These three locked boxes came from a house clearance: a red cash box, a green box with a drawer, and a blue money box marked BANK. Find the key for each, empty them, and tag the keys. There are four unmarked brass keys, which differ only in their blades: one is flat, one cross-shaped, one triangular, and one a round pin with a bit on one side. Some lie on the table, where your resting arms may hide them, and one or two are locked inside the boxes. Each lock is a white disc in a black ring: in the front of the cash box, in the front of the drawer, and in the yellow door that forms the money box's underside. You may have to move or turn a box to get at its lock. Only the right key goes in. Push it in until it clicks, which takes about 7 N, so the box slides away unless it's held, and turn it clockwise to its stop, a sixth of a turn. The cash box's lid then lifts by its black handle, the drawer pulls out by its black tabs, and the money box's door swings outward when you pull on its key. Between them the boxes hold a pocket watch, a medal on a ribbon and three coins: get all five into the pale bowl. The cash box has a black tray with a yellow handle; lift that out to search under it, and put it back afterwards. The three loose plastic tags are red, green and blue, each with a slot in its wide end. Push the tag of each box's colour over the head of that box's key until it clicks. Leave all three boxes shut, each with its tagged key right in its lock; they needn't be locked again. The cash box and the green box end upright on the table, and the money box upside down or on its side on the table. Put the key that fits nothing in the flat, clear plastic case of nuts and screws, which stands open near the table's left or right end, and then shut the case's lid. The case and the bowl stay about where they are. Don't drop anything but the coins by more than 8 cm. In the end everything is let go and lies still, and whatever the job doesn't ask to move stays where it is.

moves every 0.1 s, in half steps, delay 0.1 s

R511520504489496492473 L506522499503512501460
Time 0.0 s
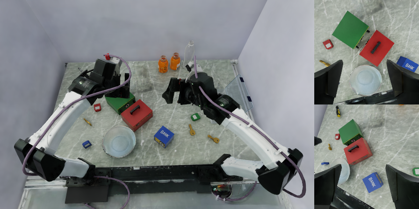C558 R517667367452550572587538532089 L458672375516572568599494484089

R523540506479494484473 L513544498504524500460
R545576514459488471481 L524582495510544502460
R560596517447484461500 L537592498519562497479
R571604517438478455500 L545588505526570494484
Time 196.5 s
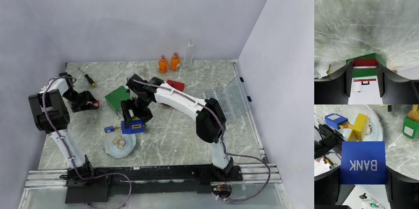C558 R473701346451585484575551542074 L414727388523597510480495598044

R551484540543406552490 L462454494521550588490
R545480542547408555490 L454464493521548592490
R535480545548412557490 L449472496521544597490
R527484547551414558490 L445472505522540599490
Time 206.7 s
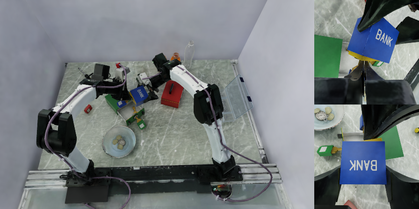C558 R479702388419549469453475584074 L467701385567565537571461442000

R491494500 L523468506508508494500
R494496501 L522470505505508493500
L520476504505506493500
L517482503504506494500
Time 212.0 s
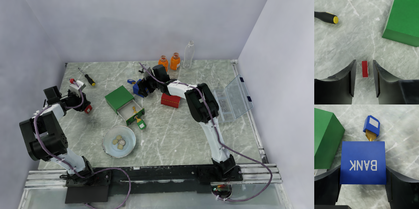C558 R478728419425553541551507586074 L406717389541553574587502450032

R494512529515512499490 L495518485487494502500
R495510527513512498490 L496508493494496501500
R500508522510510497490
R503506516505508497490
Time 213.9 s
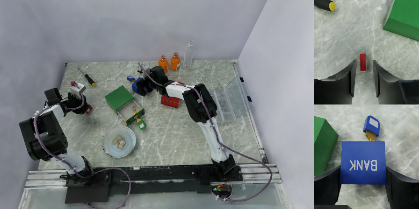C558 R476729423427549548555500583074 L405720387538558572588500453032

R513484489497500499515
R523462484
R532432471499502498500
R538388468500504500500
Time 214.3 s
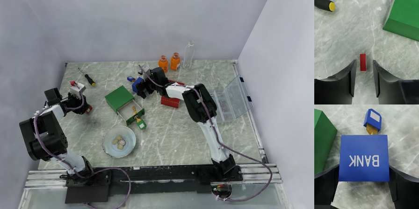C558 R479734420429554546556502583088 L405720387539558572588500453032

R518354464504516498500
R498342463503528496500
R474372437493550486500
R454414402480566477500
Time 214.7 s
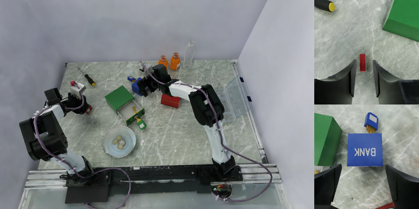C558 R481717416436554554564500577088 L406720387539557572588500453032

R447450388473578469460
R458462392472586467460
R487480419478586469460
R512520438478582469473
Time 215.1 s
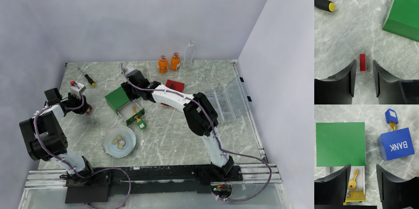C558 R462708396458566562582499557046 L406720387539557572588500453032

R541552456477570467477
R547554464481556469489
R543524474489538478500
R536492487496526488500
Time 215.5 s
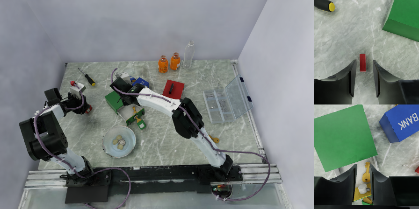C558 R463718391482576562593492536023 L406720387539557572588500453032

R527474496502516495500
R516468501504510498500
R512466501504508498500
R510466502504506498500
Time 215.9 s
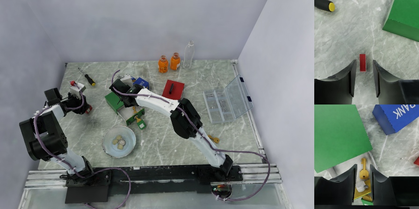C558 R466719390489578562595490530023 L406720387539557572588500453032

R508468503504506500500
R507480501
R505490497
R501490497
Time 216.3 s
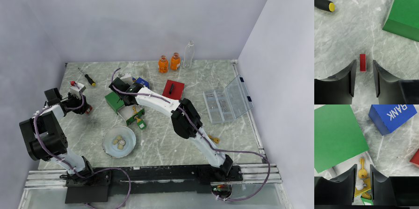C558 R467717391491577563596489527023 L406720387539557572588500453032

R499490498
R497490499
R497490499
R497490499
R497490499
R498490501
R498490501
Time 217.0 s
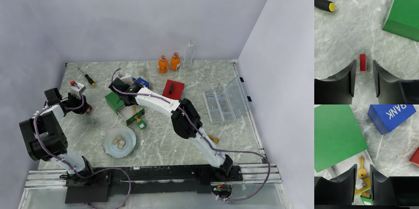C558 R467716390491577563596488527023 L406720387539557572588500453032

R498494501
hold
R500504500
R500504500
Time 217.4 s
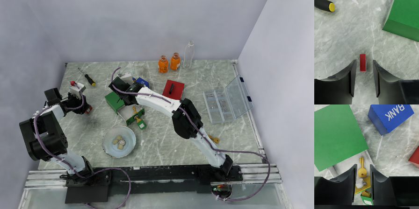C558 R467715390491576564596489527023 L406720387539557572588500453032

R500504500
R500504500
R500504500
R500504500
R500504500
R500504500
R500526500 L494520501
R499546498 L486540503500496500500
R499568498 L487562502
R496576500 L492582502
R488568504 L498578501
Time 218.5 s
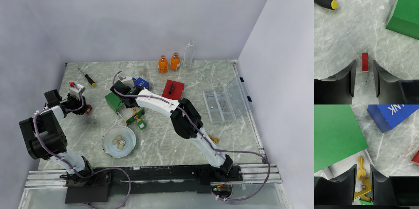C558 R469724390492578563595488527023 L404725387538557573589500454032

R487564504 L496562506
R485556505 L495534509
R488556504 L495520509
R494550501 L497516504
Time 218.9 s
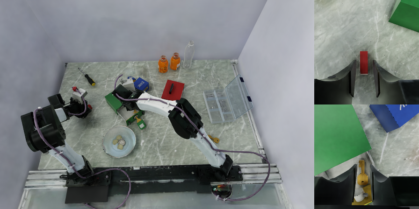C558 R467728390490576564596490527023 L404731387538557573589500454032

R497546499 L500518500
R500548496497500495500 L501520497
R502546495496500493500 L502520495
R504546494496500493500 L503514496
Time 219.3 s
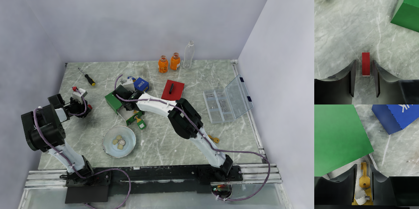C558 R466728391488575565596492527023 L404732388537557573589501454032

R505544496495500494500 L501506497
R507536496496502493500
R506520499
R503502501
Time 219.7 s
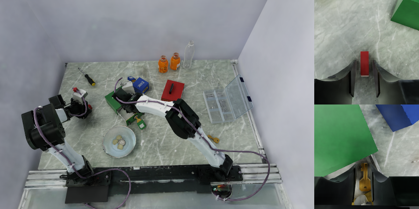C558 R467733390490576564596489527023 L404733387538557573589500454032

R503502501
R503502501
hold
hold
